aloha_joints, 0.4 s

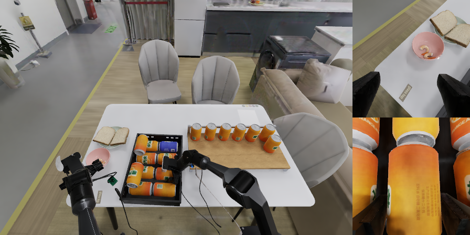R joints 43 128 -98 29 46 -64, 332 110 32, 0 48 -88, 100 -2 -1, 65. L joints 35 62 -50 5 42 -10, 241 464 229, 50 43 -75, 65 -76 -1, 83. Camera -82 75 895, 70 0 -71, 1 -100 1
[0.615, 1.084, -0.871, 0.096, 0.731, -0.175, 1.00, 0.758, 2.240, -1.709, 0.506, 0.805, -1.118, 0.78]

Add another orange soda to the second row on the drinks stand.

[0.615, 1.084, -0.871, 0.096, 0.731, -0.175, 1.00, 0.748, 2.098, -1.725, 0.482, 0.883, -1.076, 0.29]
